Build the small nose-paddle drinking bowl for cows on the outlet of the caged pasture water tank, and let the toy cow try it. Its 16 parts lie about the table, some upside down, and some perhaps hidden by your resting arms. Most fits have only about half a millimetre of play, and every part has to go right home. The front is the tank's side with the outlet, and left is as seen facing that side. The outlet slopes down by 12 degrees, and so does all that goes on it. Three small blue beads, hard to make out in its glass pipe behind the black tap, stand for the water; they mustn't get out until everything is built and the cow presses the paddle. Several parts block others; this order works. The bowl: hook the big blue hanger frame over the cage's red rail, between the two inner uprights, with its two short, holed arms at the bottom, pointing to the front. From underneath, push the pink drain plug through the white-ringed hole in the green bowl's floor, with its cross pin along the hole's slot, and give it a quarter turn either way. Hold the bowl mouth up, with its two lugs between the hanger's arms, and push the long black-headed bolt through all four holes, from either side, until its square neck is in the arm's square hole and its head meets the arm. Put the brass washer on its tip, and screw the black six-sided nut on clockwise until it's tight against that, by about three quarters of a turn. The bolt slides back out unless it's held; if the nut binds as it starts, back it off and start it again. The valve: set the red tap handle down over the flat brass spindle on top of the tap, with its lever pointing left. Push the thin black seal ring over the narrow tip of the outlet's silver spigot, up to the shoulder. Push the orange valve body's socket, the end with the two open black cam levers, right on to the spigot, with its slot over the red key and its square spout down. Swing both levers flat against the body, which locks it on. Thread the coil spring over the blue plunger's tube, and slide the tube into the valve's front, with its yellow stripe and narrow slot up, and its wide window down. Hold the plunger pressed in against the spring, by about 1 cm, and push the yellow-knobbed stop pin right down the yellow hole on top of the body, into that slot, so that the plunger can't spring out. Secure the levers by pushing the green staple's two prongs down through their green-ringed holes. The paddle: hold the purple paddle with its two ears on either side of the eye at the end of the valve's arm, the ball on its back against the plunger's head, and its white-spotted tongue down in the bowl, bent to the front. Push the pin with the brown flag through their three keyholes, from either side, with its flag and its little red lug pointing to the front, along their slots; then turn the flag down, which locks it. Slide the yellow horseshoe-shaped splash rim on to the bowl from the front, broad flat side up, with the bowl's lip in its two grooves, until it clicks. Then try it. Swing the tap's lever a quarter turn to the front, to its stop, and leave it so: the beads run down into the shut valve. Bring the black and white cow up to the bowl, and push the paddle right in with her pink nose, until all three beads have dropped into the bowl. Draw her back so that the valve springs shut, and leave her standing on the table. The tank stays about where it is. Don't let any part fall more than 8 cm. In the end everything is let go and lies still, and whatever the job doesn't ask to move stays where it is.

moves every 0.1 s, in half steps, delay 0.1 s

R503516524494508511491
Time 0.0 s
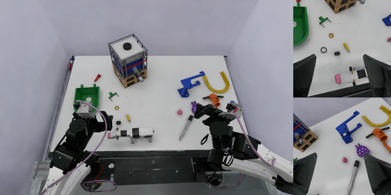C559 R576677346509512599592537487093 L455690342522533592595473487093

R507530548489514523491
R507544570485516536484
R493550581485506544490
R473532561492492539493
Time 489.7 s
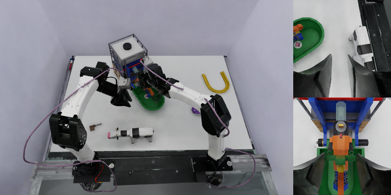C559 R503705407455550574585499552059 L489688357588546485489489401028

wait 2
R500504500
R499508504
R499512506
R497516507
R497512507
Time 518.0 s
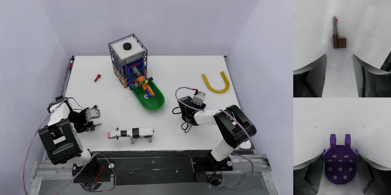C559 R580742380545552573586499448062 L428735347547587514530500405050

R498504498
R498504498
R498504498
R498504498
R498504498
R498504498
R498504498498498502521
R498504498498498502521
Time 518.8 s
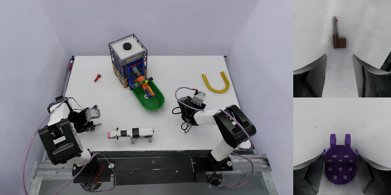C559 R580742380545552573585499448062 L428735347547587514530500405050

R498504498498498502520
hold
R502496502
R502496502
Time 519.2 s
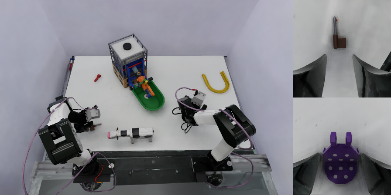C559 R579743380544553573586500449081 L428735347547587514530500405050

R502496502
R496490493
R490484484
R483476471
R479466460
R489468470
R504474481503508497500
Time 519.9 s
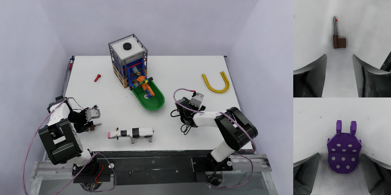C559 R574741376539555574588500453081 L428735347547587515530500405050

R515482493505510495500
R516482498505510495500
R515480503507508494500
R515478505509508494500
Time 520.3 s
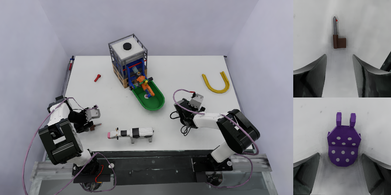C559 R575742374540556572588499452081 L428735347547587515530500405050

R511478506509508496500
R508480507508506498500
R505486505506504499500
R499492506
